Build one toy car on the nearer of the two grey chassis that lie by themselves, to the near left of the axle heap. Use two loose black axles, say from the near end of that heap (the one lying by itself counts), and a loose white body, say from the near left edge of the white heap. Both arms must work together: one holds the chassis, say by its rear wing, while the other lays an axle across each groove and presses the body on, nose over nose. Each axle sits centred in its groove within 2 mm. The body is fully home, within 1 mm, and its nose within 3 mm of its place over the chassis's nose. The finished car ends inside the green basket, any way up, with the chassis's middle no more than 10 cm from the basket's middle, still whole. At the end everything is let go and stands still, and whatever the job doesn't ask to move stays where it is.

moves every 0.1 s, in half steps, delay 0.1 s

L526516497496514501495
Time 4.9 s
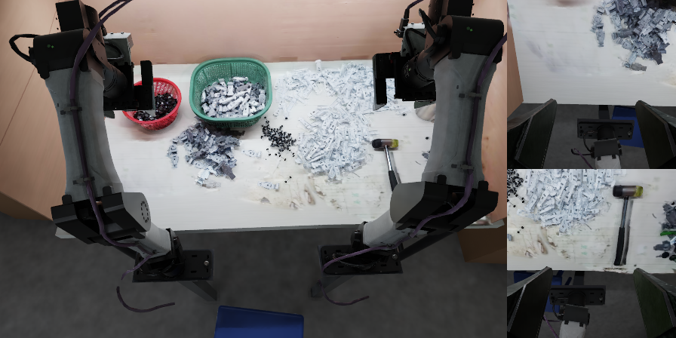C562 R577640364499589546600499503087 L429640361497588547600501504087

L549534492493528504495
L549532492493528504500
L555526489497534505493
L557518490503536505494
L547514488503530505500
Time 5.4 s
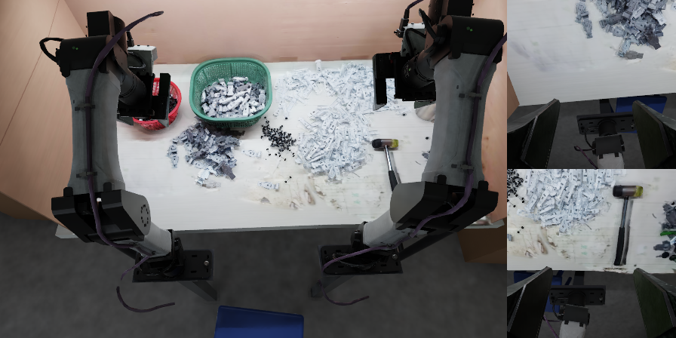C562 R577640364499589546600499503087 L437648359504592538599500489079

L553518489503534505494
L557524490501538506494
L547518490501532504500
L551520492501534504494
L556524493501536504494
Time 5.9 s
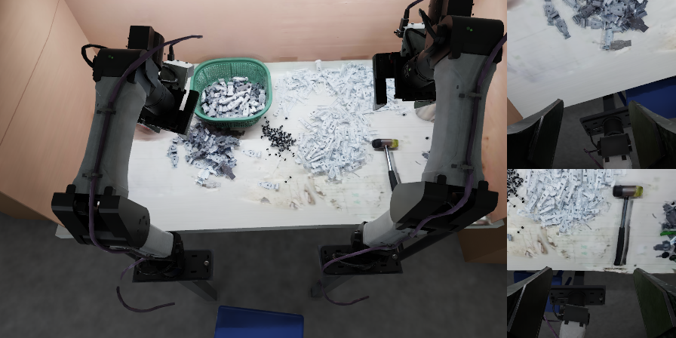C562 R577640364499589546600499503087 L449655357510594532594501467071

L547522492501532504500
L553526491498534502494
L558528492498536502494
L547526492496532503500
L555532491495536503494
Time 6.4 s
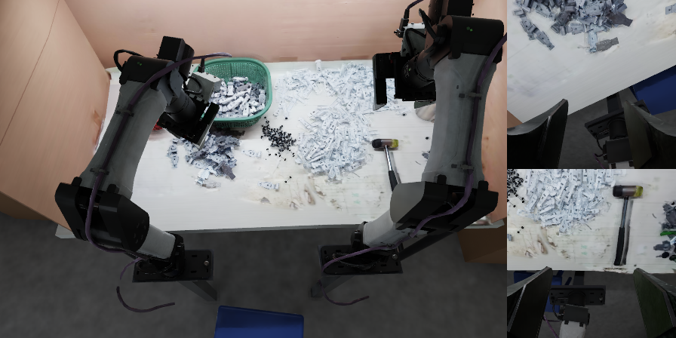C562 R577640364499589546600499503087 L460661355515595526585502447061

L560540494493538504494
L550536494493532504500
L558540492493536506500
L562542491495538505500
L549534492497532505500
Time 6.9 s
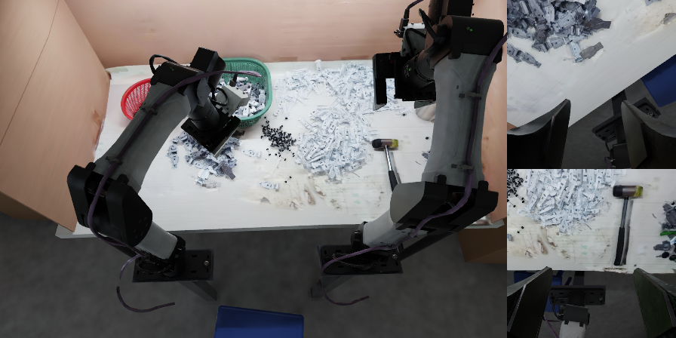C562 R577640364499589546600499503087 L471668354517597519571501430056

L553538491495534507493
L556540493496538509493
L544534493498532509495
L549540490496536511500
L551542492497538513500
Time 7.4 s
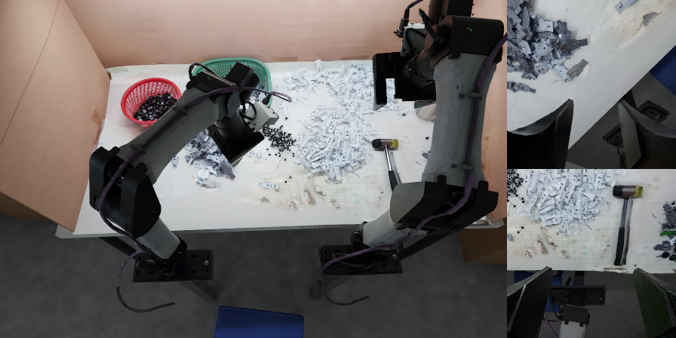C562 R577640364499589546600499503087 L483676352517598511553501415049

L540534496498530511500
L548538494498534511493
L552536495500538510493
L540530498500530510500
L550532496498536511500
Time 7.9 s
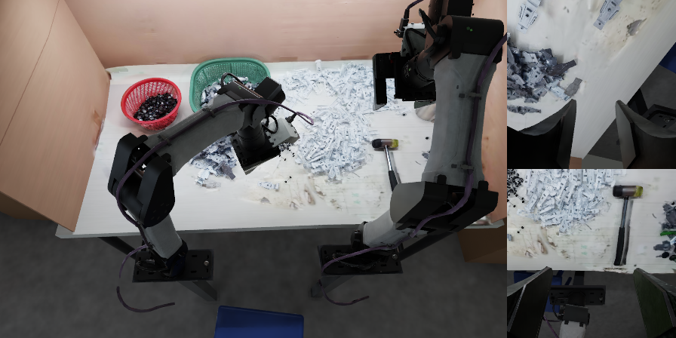C562 R577640364499589546600499503087 L493684350513599505533500406043

L555530499500540510500
L546520503502532508500
L553526499502536508494
L557528501500540510494
L546520505502532508500
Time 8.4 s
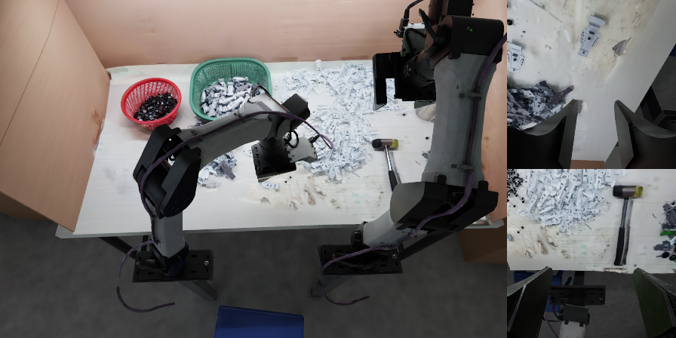C562 R577640364499589546600499503087 L503692348508600500512499401039

L545530501502534510500
L535532499502532510500
L538532505502530510500
L533534503502526508500
L526528505503522505500
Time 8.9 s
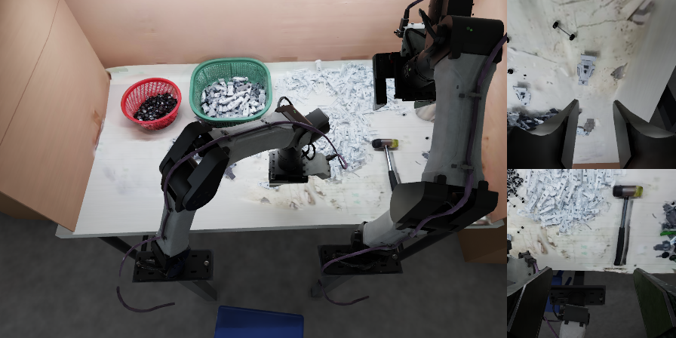C562 R577640364499589546600499503087 L511700347503600498492498400038

L517520505503518505500
L513516505503516505500
L511516502501514506500
L511516502501512506500
L511514502501512506500
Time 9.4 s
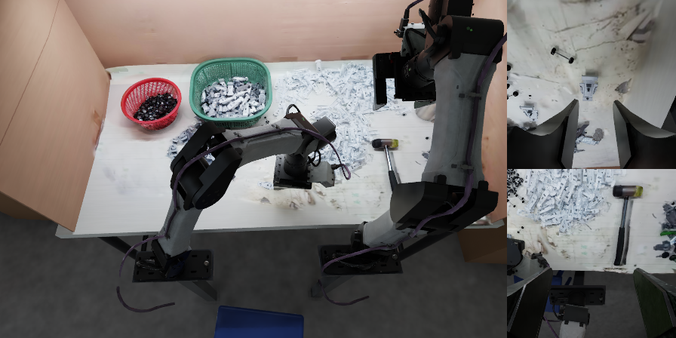C562 R577640364499589546600499503087 L514705348501600498484498401038

L511514502501512506500
L509512502501512506500
L507506503503508504500
L505500503503506504500
L502498502501506504500
